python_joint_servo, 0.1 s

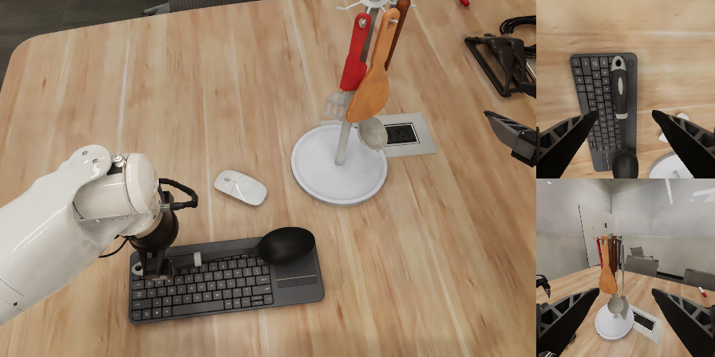R joints -52 18 32 -106 94 -15 29, 461 -369 345, 84 51 -17, 52 -85 0, 82. L joints 29 -45 -20 -98 -166 -45 79, 433 134 100, 14 -11 -98, 99 -5 15, 82. Camera 95 16 800, 54 -8 -84, -14 -99 0
right.servo_j([-0.907, 0.320, 0.551, -1.843, 1.632, -0.262, 0.500])
right.gripper.move(0.082)
left.servo_j([0.502, -0.782, -0.358, -1.709, -2.893, -0.780, 1.372])
left.gripper.move(0.082)

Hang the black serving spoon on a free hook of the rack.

left.servo_j([0.518, -0.774, -0.372, -1.695, -2.917, -0.782, 1.371])
